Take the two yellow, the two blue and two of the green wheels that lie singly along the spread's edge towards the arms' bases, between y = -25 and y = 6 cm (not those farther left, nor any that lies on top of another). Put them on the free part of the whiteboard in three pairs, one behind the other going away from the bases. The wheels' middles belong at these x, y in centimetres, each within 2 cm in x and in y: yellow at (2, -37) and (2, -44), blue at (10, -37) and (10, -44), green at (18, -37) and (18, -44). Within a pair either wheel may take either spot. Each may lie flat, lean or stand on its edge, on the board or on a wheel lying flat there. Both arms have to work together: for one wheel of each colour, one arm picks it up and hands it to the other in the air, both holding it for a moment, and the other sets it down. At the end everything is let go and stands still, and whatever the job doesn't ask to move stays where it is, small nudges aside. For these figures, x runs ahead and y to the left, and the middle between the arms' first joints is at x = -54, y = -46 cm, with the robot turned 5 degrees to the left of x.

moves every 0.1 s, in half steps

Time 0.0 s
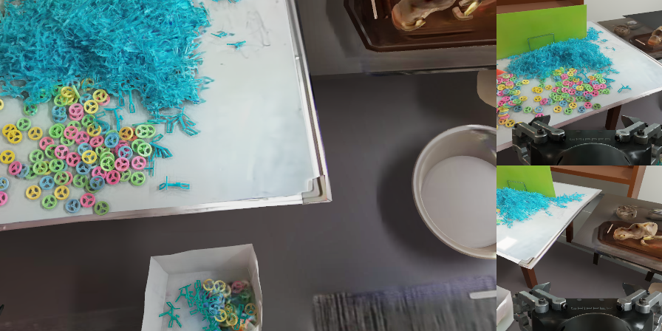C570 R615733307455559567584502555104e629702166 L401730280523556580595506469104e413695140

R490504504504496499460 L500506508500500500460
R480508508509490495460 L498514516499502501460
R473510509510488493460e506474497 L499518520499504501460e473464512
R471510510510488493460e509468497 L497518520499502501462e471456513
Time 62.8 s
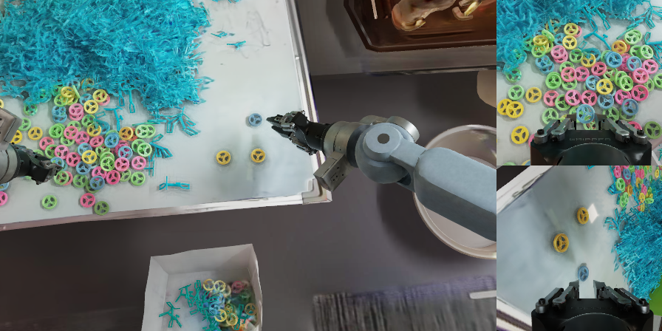C570 R511780374444570544445429544021e624700285 L408780347515592535585507447027e406641265

L820494669517542492490e617540616
L716502596510526493490e574532570
L734512560506524489490e574540562
L760514549506522486490e586550562
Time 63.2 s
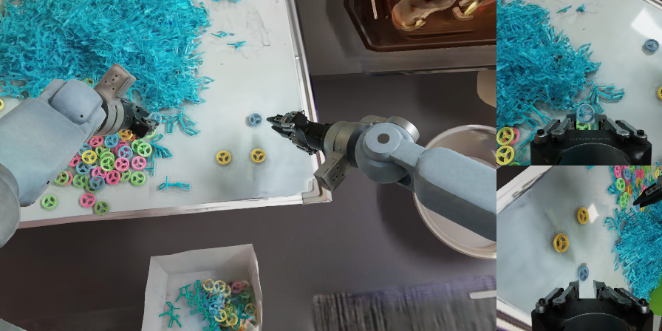C570 R511780374444570544445429544021e624700285 L465779372529588539570508429027e424649283

L719506525505520485490e568534546
L607504506502510490490e533522521
L534502510e511512509
L530500502
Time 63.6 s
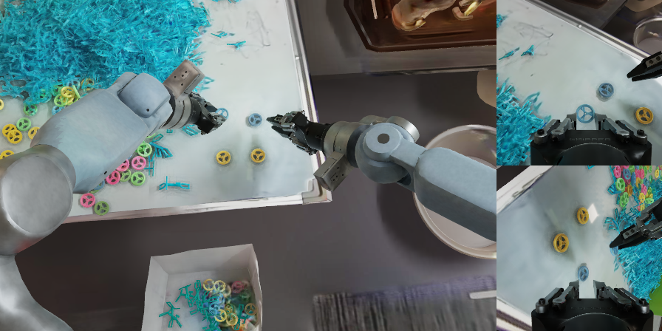C570 R511780374444570544445429544021e624700285 L488780373537585537565505424027e434653289

hold
hold
hold
L499512501500498500504
L499522501500498500490
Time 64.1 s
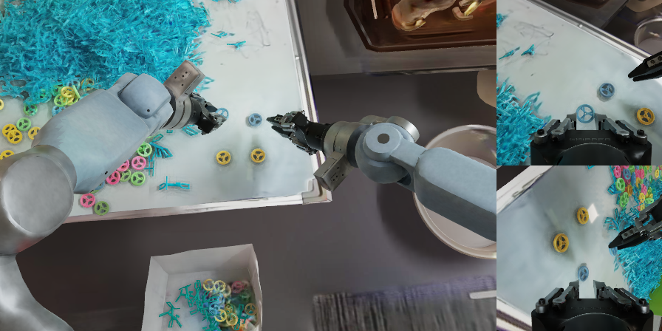C570 R511780374444570544445429544021e624700285 L488782374537585537565505424027e433654289

L500526500500500500493
L501522501500500500493e486528502
L501520501500500500493e482530501
L503518500
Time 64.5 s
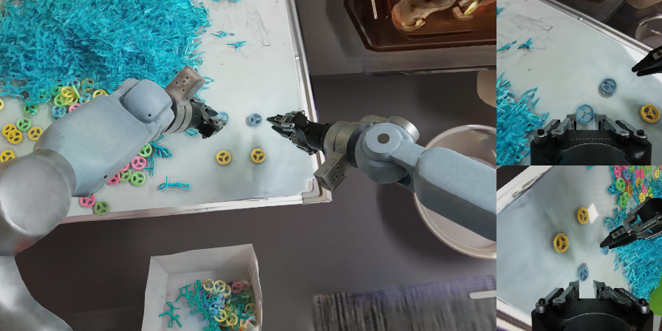C570 R511780374444570544445429544021e624700285 L488786374537585537565505424027e432659290

L503512500
L500506500
L500504503
L501504501500500500514e487514498
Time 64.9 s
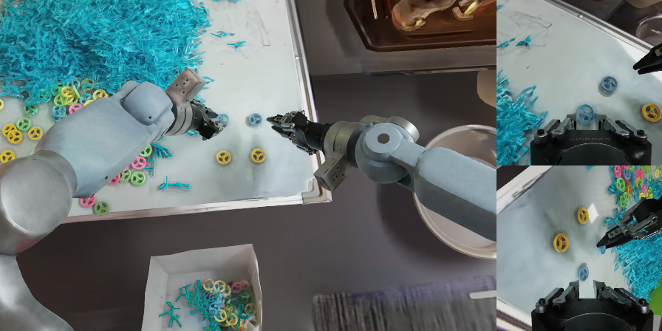C570 R511780374444570544445429544021e624700285 L488788374537585537565505424028e431660290

L501502501500500500511e486512497
L501498501500500500508
hold
hold
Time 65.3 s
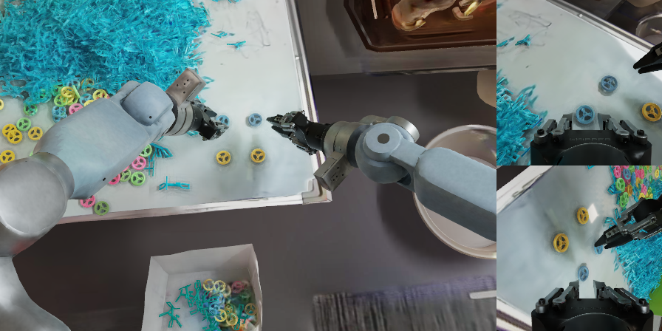C570 R511780374444570544445429544021e624700285 L488788373537585537565505424037e430661289

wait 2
L501486501
L501476501
L503468500
L500470497
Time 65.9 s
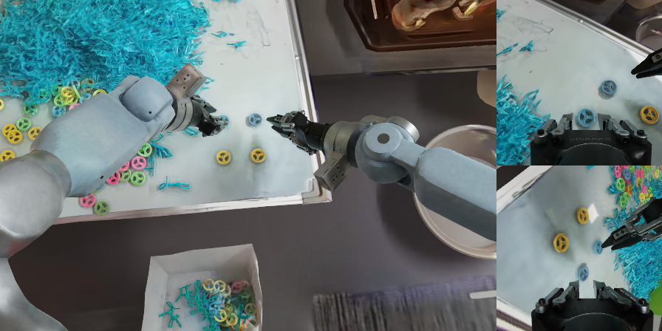C570 R511780374444570544445429544021e624700285 L488783374536585537565506424037e429659289

L500470497e481490488
L501482499e480500491
L504492499
L503502497
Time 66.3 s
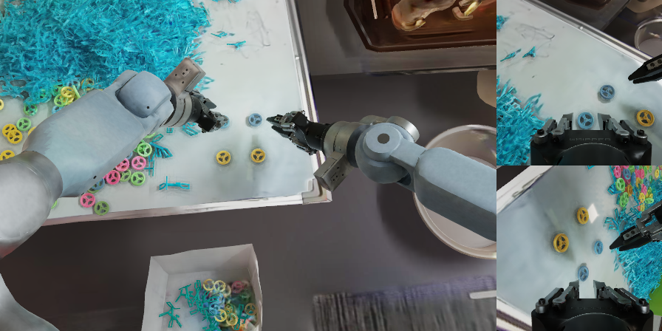C570 R511780374444570544445429544021e624700285 L488780374537585537565505424037e427658287

L499504496
L500504497
L500502497
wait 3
R501496499504496502500e506500495
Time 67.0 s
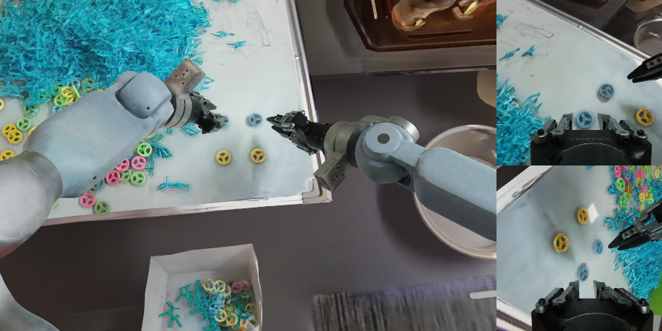C570 R511780374444570544445429544021e624700285 L488780374537585537565505424037e427658287

R503480492511486506500e518496484
R505466473519472512500e533490471
R507458449522462515500e542486460
R514460418521454516500e548484452
